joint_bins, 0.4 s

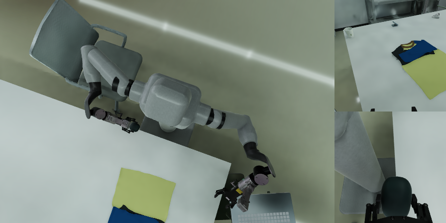R joints -64 60 29 -131 16 6 61, 154 -186 90, -2 71 -71, 100 -3 -5, 57. L joints 21 40 -55 -119 -12 58 -72, 361 426 268, 75 -35 -56, -40 -92 3, 71. Camera 198 63 1367, -16 -6 -99, -34 94 0

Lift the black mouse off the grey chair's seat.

162 156 101 126 151 148 100 59 128 128 128 128 128 128 128 255
